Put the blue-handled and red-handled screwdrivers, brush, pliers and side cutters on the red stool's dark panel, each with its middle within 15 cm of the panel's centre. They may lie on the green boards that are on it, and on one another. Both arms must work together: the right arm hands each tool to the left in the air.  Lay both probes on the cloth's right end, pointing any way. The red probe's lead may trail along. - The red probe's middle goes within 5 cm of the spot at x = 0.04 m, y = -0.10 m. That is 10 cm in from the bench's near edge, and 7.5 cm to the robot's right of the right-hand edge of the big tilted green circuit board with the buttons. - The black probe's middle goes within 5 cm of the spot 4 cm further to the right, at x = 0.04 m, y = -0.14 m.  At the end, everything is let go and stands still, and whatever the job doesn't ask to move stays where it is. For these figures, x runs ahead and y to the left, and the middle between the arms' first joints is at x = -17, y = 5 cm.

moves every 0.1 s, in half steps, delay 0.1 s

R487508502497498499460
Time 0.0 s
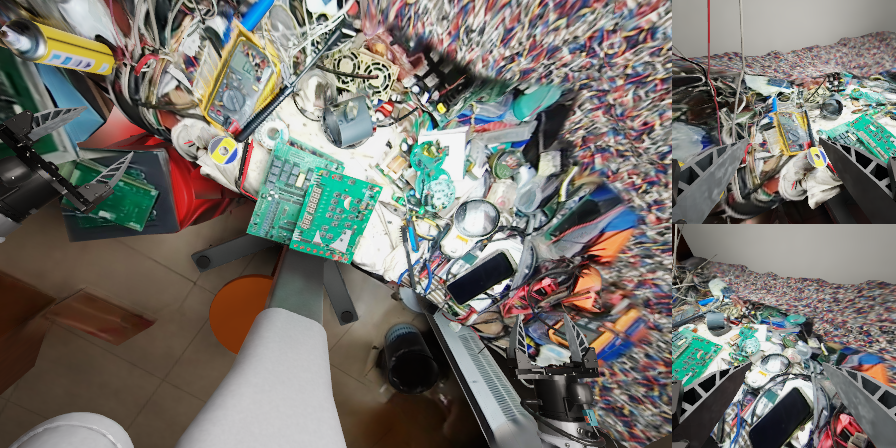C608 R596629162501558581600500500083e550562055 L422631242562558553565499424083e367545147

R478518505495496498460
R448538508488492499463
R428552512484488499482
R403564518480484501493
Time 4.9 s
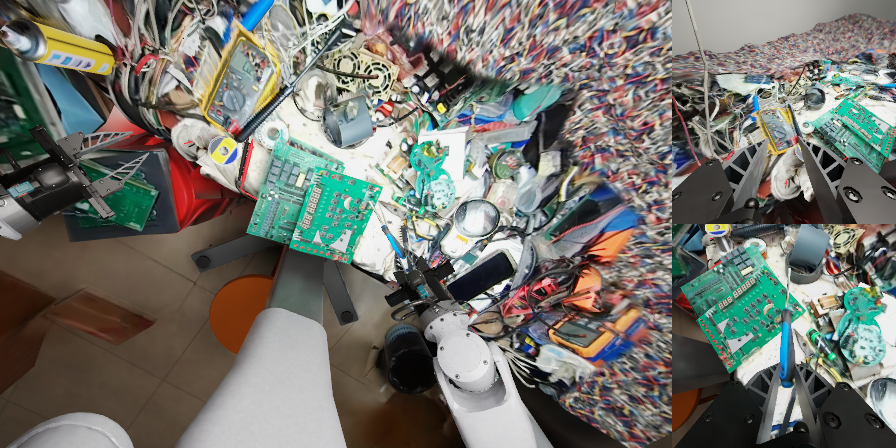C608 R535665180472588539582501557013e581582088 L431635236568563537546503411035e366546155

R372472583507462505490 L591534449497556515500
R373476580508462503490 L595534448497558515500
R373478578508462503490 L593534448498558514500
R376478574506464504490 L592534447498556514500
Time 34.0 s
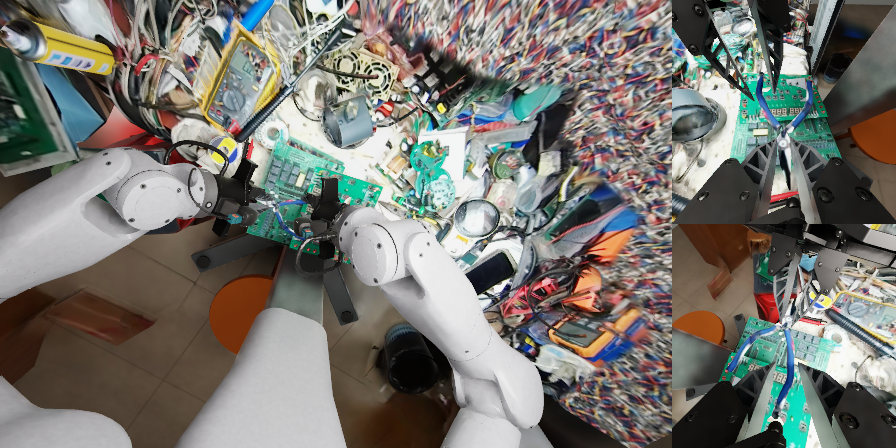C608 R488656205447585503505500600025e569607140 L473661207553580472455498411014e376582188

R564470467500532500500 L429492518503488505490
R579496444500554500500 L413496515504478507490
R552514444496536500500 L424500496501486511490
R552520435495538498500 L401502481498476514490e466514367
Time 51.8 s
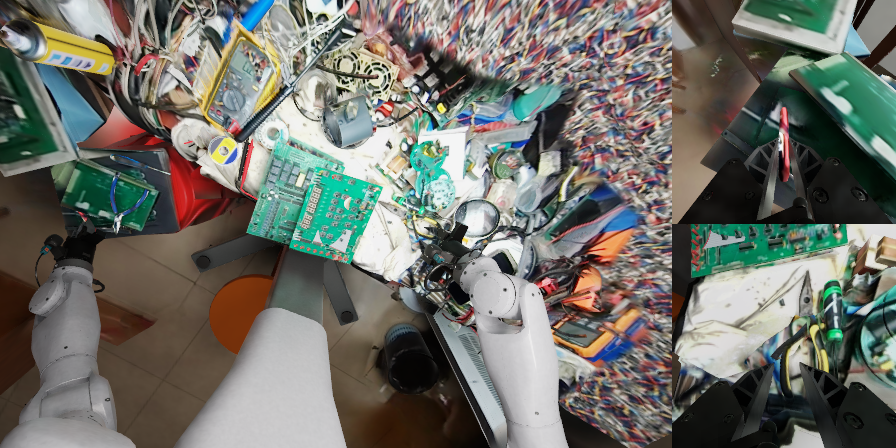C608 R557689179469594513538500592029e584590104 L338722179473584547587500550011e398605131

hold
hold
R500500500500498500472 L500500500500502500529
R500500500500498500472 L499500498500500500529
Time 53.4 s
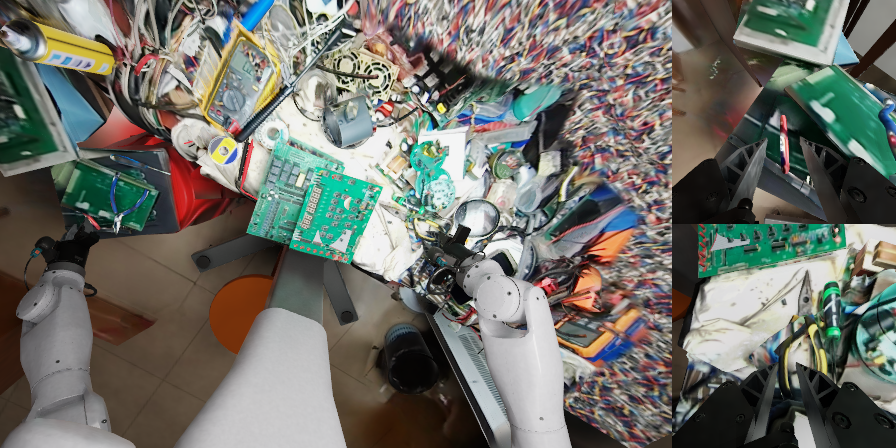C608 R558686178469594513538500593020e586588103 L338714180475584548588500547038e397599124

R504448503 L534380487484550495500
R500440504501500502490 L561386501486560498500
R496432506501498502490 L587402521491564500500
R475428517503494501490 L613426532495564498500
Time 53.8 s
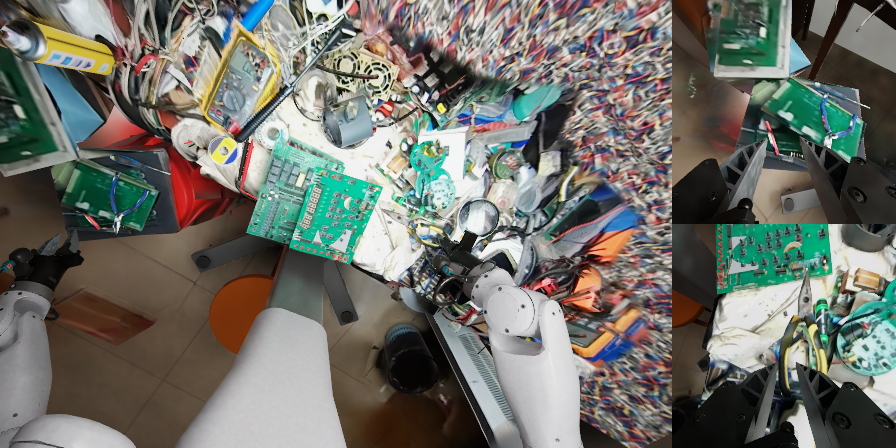C608 R557676178467594512538501593020e588583102 L348692180494589546599500514038e392580114

R455426527504492503490 L620438538497562499500
R425442538505492506490 L628448540499560498500
R412460547505492506490 L627452543502558499500
R398476547504490507490e474572542 L628452545502558499500
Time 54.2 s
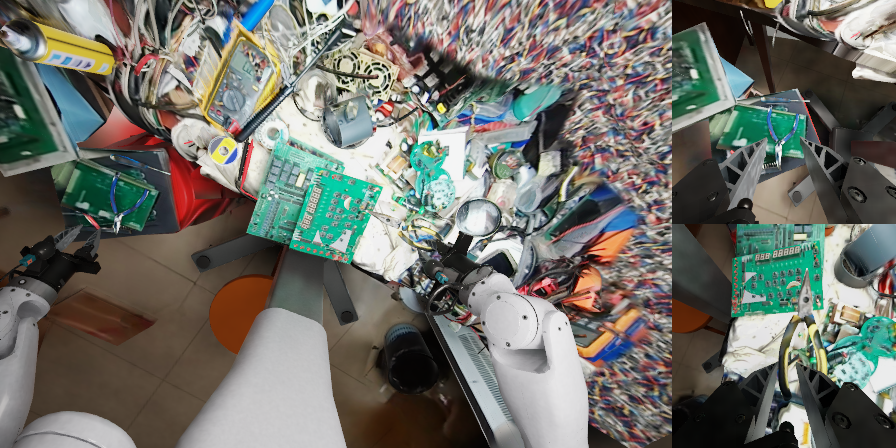C608 R547664183465593511534501594020e588583104 L372680188513589543596500470038e387566113

R395482549504490507490e469576549 L630452544501560497500e460456536
R388484550505492509490 L630450544501560497500e455460548
R389486547505490509490 L629452542502560499500
R391486546504490507490 L627452543502558499500
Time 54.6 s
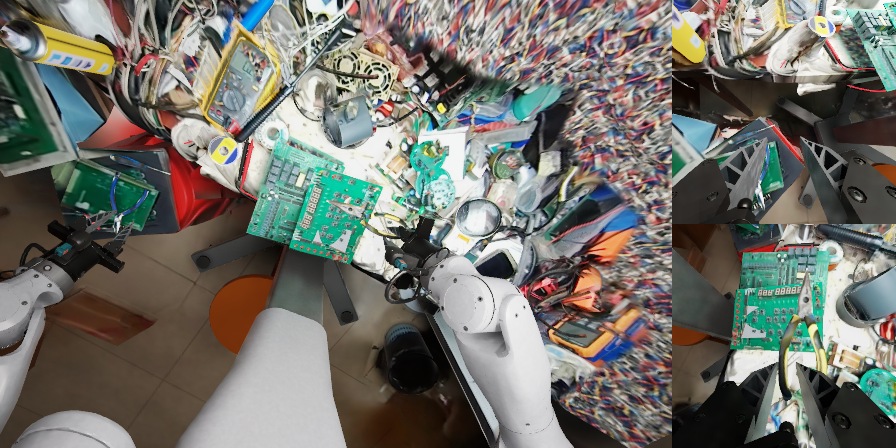C608 R527662190462592510528501596020e583596114 L397671197530589535575500434038e379559120

R394486547504492507490 L627452543501558497500
R394484547504492507490 L630454544501560497500
R397486545504492507490 L630454544504560498500
R405486542504492504490 L634454547505560497500
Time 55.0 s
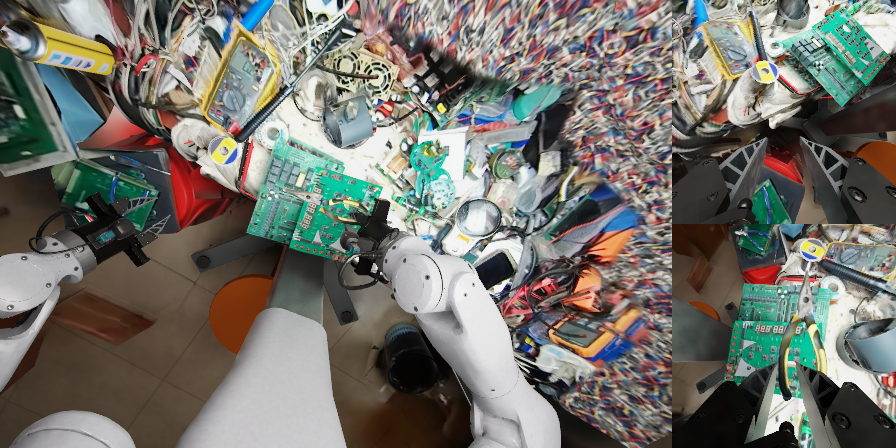C608 R507660198458590509523501597020e576605127 L422662205542589519543499410038e371558137

R413488537503492505490 L634456544503560496500
R430490529503492505490 L637460540502562495500
R446492525502494504490 L636464539502562495500
R462494517 L619478532503554496500
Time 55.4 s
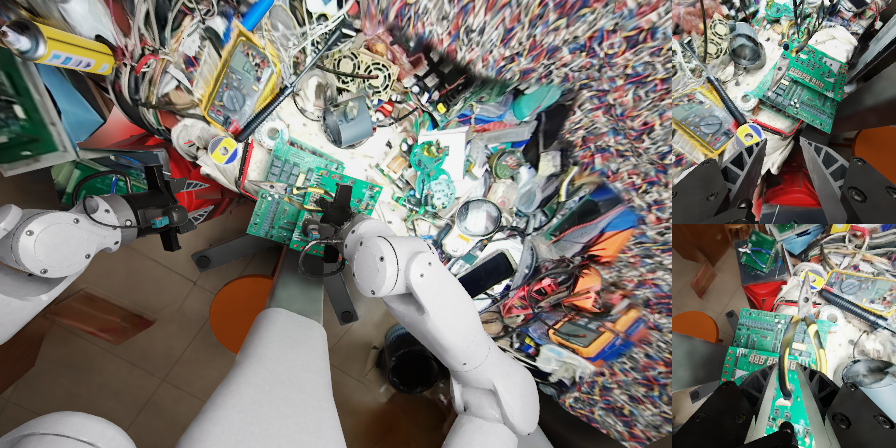C608 R492659204455589508518500598020e568609137 L449654212549587500503498400038e367562166

R471494514 L604488528504546498500
R484496508 L572516513503528501500
R494496505 L545538504504516503500
R500498504 L524542490499506503500
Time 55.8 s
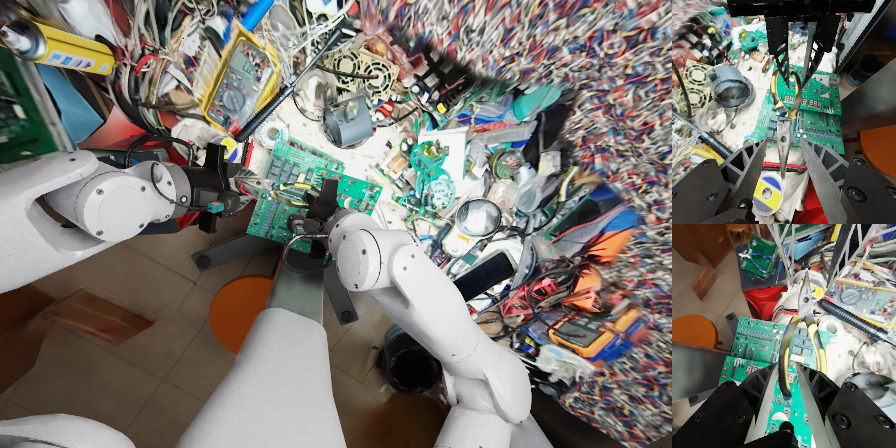C608 R487658206454588508517500598020e565610141 L468654217550586489478500402038e375555200

L515536490
L505520493
L501508497
hold
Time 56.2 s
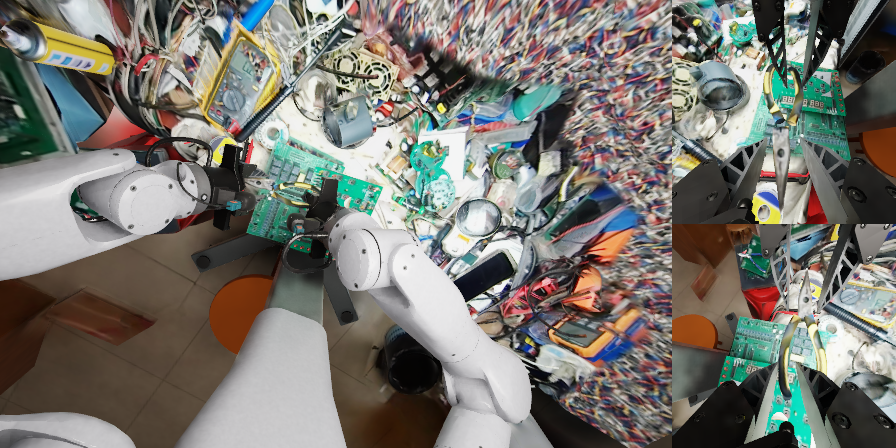C608 R487658206454588508517500598020e565610141 L471659215549586487476499403038e382553209

hold
hold
hold
L500500500500500500462
L500500500500500500462
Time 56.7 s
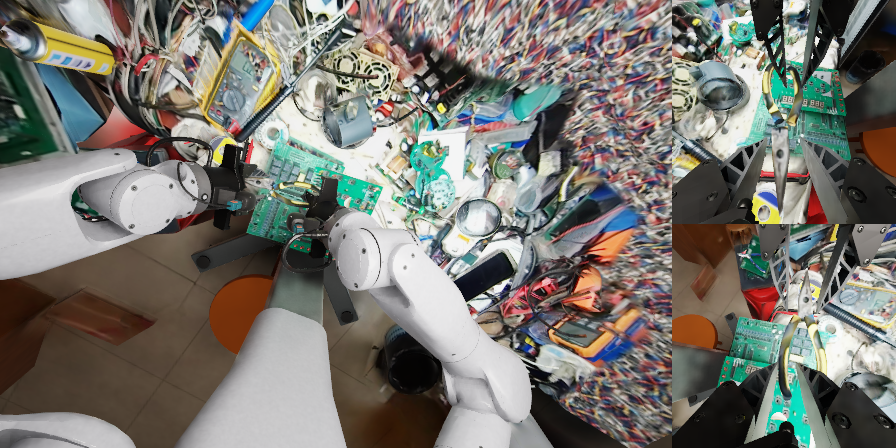C608 R487658207454588508517500599020e565610142 L471660216549586487476499403032e382553209

L500500500500500500476
L500500496498502501481
L500500496498502501482
L500500496500500500482
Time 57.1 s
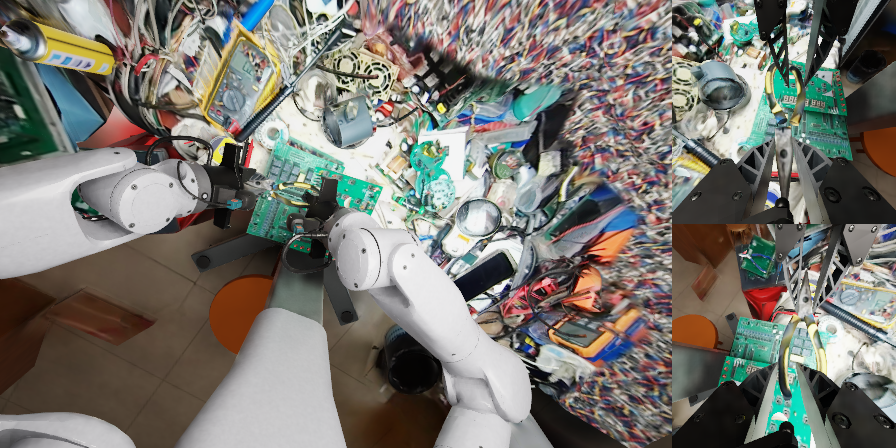C608 R487658207454588508517500599020e565610142 L471660216549586488476500403020e382553210

L500500496
L500500496
L499500494
L499500494
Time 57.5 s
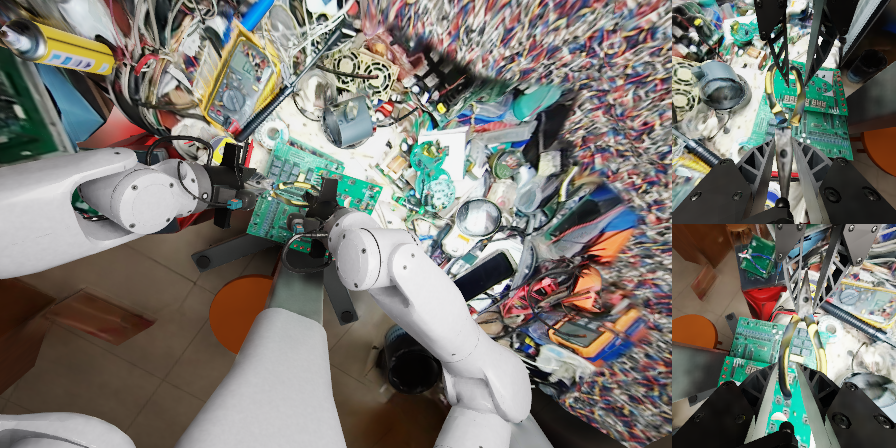C608 R487658207454588508517500599020e565610142 L471660216549586488476500403020e382553210

L500500496
L500500496
L499500494
L499500494
L500500496
L500500496
L499500494
L499500494
L500500496
R500500500500500500514 L500500496
R500500500500500500512 L499500494
R500500500500500500510 L500500496
L499498494
L499498494
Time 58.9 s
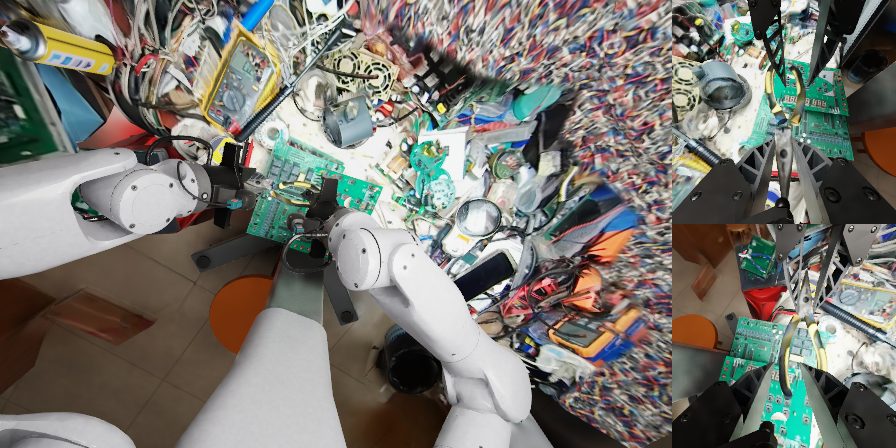C608 R487658207454588508517500599030e565610142 L471660216549586488477500403020e382553209

L499500494
R504492498 L501500493
R510484497 L499498494
R520468495 L486496498
R526458494 L471492504
R545456486501506502500 L441490503500490500490
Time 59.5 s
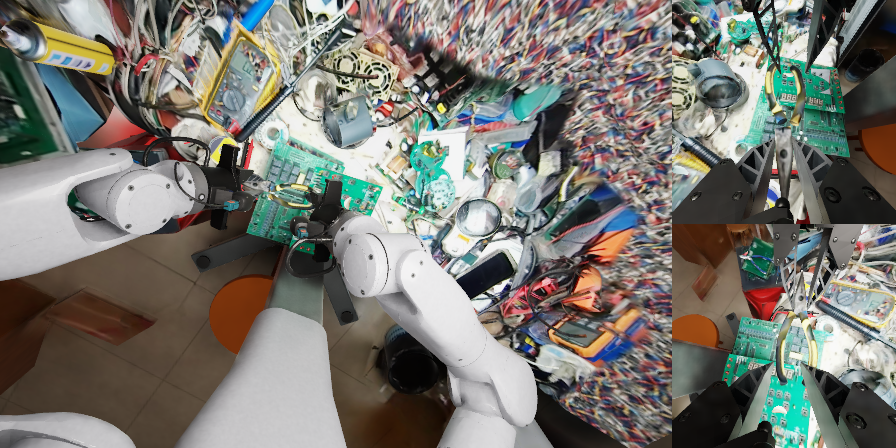C608 R490654206454588508517500598031e568609140 L468660215548587487475499403020e380554205

R561460478502514504500 L416488498500482500490
R582478463502522504500e554472412 L394492482500466500490
R594492455502526504500e550468387 L383494477502456499490
R603500448501528502500 L374502468500454500490
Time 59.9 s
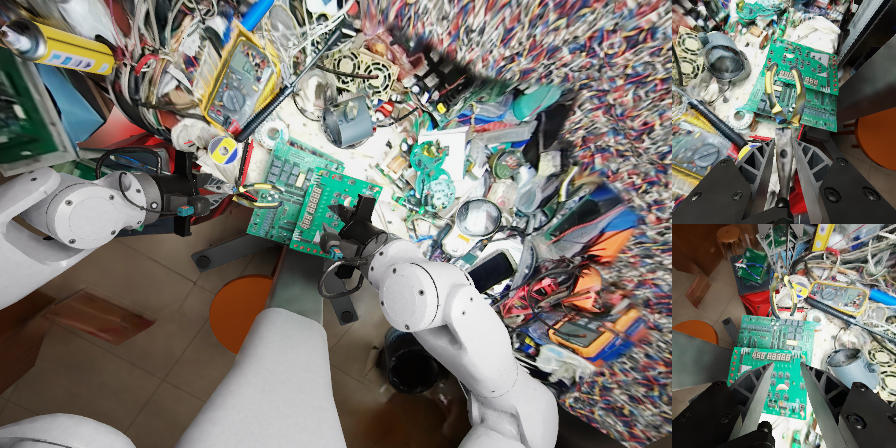C608 R502646203453586517528497596031e576604129 L450658214548588494489500401020e368562177

R600498445500530504500 L367510467500454504490
R599500443498530505500 L364518466497456508490
R601502442500530504500 L362522467496456509490
R600502440500528504500 L362528467496458509490
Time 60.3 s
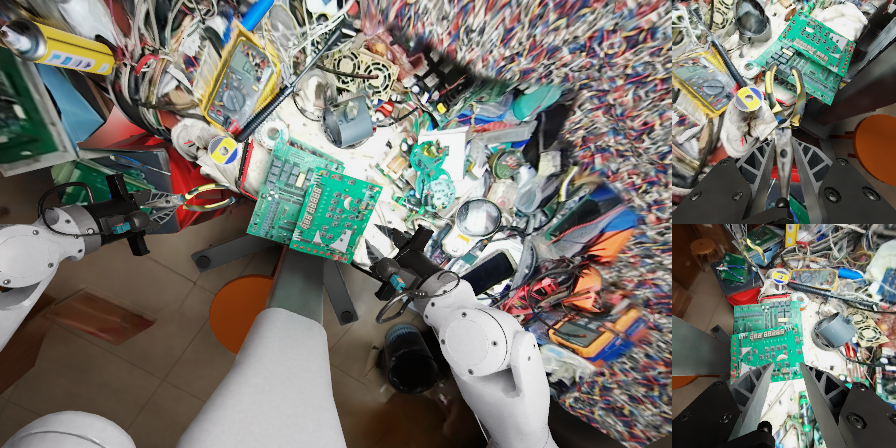C608 R522643196454583530548495588031e581594105 L424661208545589508519499402020e368561144

R596504438497528504500 L365530468495458507490
R597504440496528504500 L363532469495456507490
R594506437496528504500e462448407 L361532469496458509490
R595506436496530506500e434488406 L363534469496458509490e511494477
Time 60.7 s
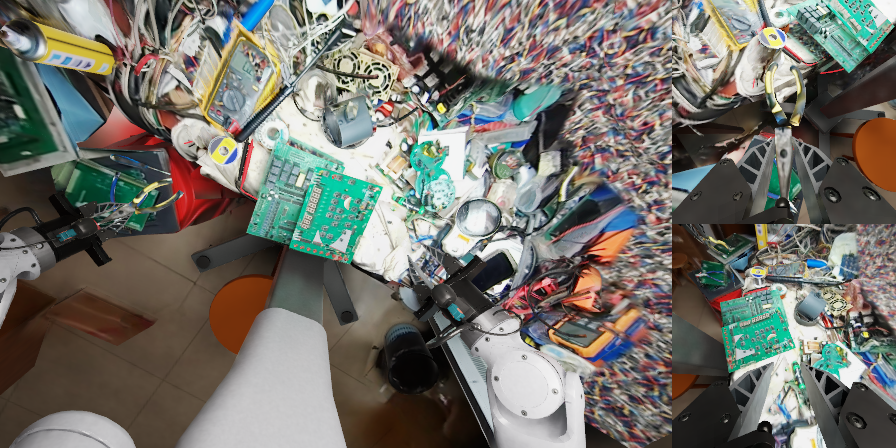C608 R542641188458581542565494576031e581579085 L397667201537591517546498411020e372558131

R594504437498532510500 L364534470496458509490e507500487
R594502443500532509500 L366536465494458510490
R595498449502532508500 L367538469496458509490
R595496452502532508500 L376552476496456509490
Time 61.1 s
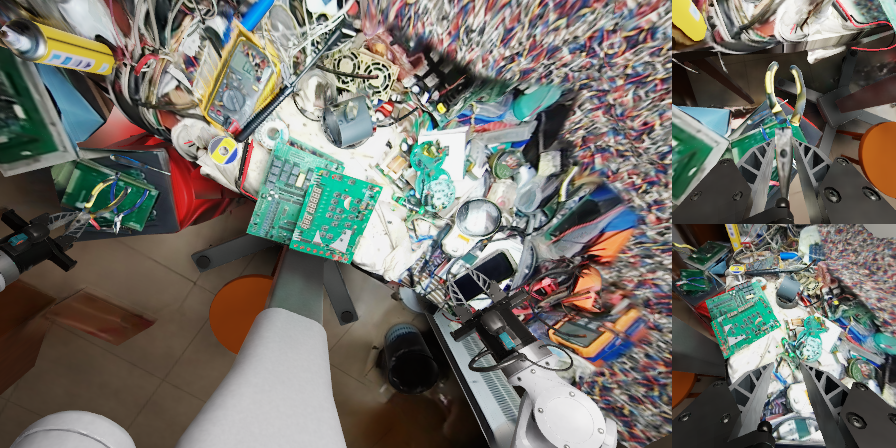C608 R562640178465579551579496561031e568579070 L369674195525594523570499428020e374560129

R593494453502532508500 L380566480495454512490
R582496458503528505500 L415592496495456512490
R571496464503524505500 L445610507496458513490
R553498471503518505500 L480606514496470509490
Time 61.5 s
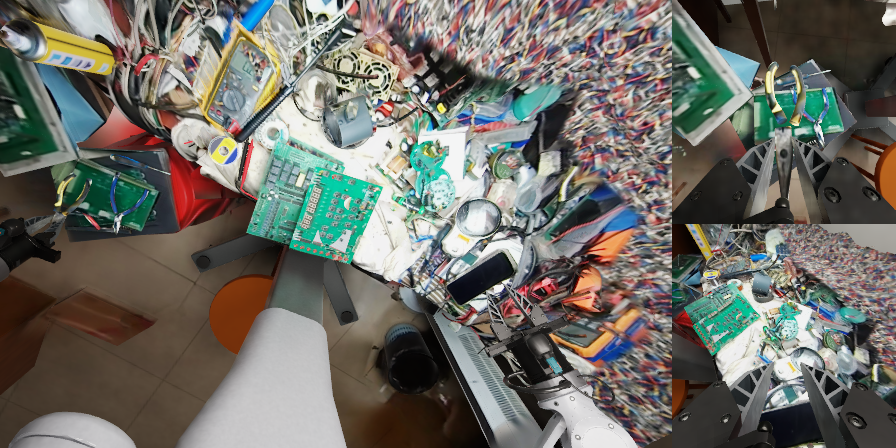C608 R580638170473576559590497544031e560581065 L347689191508597524589504454020e375571132

R542498477502514504500 L494592514498480505490
R531498482500510504500e497494495 L499568512501492502490
R526498485500508504500e500492496 L504554507
R512502489 L503536505
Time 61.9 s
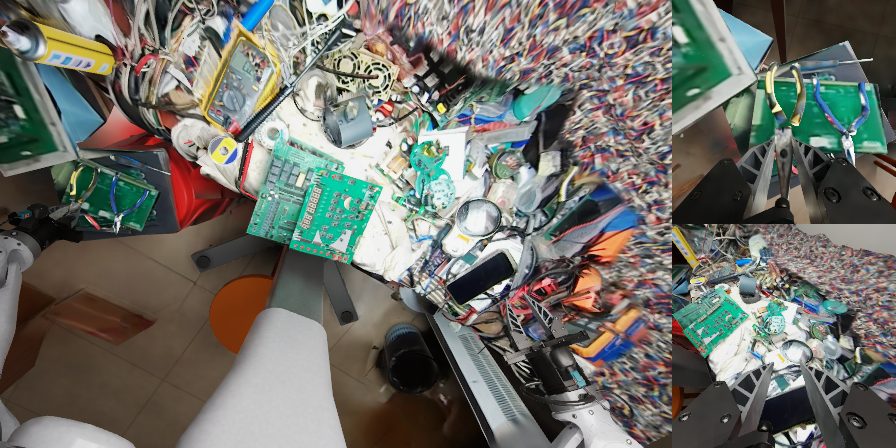C608 R588637166477574563593499536031e557581064 L345705193502597523593507465020e377584137

R502502495 L504524504
R496502497 L502512504
R496502497 L502506504
R496502497 L502502504
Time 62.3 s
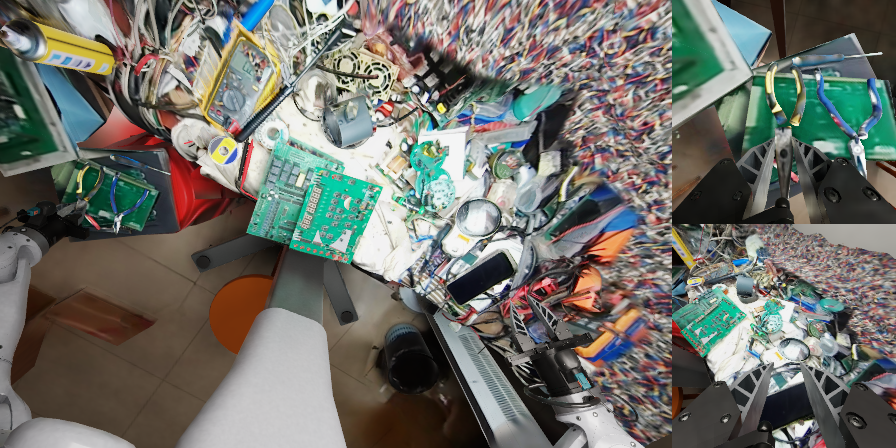C608 R590637165478574563594499534031e557581064 L345709193502597523593506465020e378588140

R496502497 L502500504
R496502497 L502500504
L502500504
L502500504
L502500504
L502500504
L502500504
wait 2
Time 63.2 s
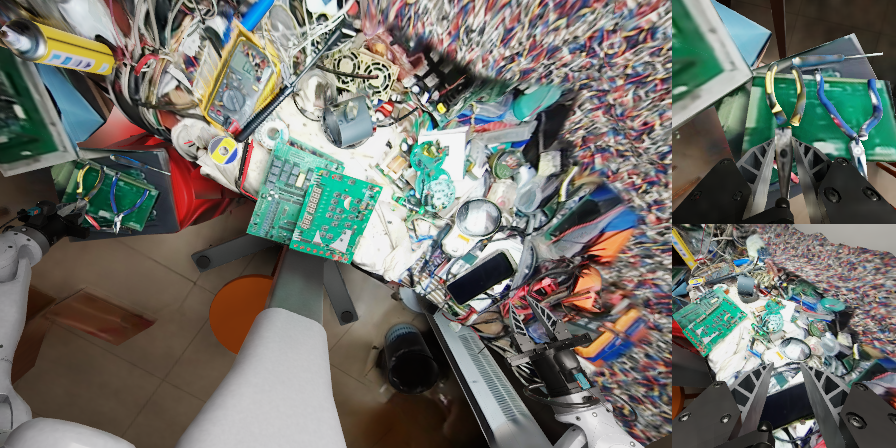C608 R589638165477574563594500535031e557580064 L345710193502597523593507465020e378588140

hold
hold
L500500500500500500514
L500500500500500500512
L500500500500500500509
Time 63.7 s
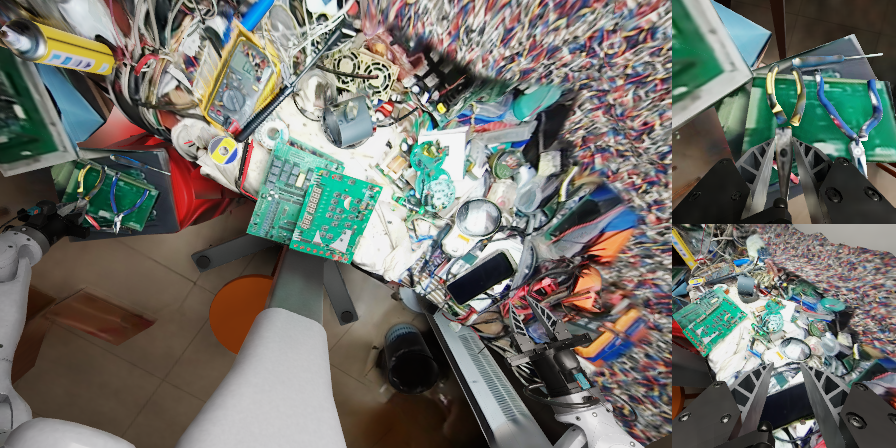C608 R589638165477574563594500535031e557580064 L345710193502597523593507465025e378588140

hold
hold
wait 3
L500484500
L500466500
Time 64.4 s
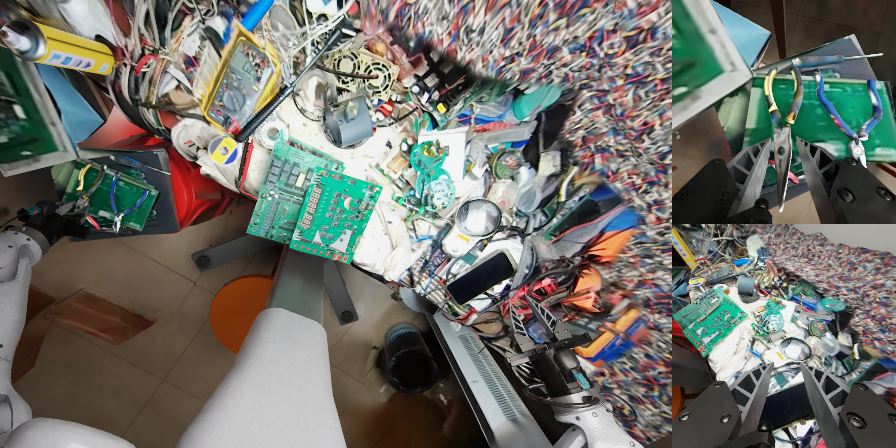C608 R589638165477574563594500535031e557580064 L346709194502597524593507465030e378587139

L512440496
L526422494501498497500
L569420499506498495500
L604426501510496493500
